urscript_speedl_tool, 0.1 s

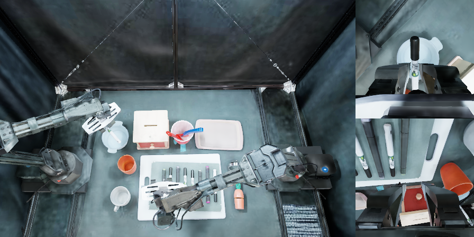R -71 938 167, -18 89 41, -98 -16 -9, 21. L -295 905 381, -16 98 14, 71 1 70, 13. Camera 1061, 0 91 42, 100 0 0

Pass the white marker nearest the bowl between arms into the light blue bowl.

speedl(in_tool([0.033, -0.037, 0.028, 0.17, 0.12, 0.10]), a=5) # right
rq_move(171) # right
speedl(in_tool([0.020, -0.006, 0.111, 0.09, 0.17, -0.34]), a=5) # left
rq_move(255) # left
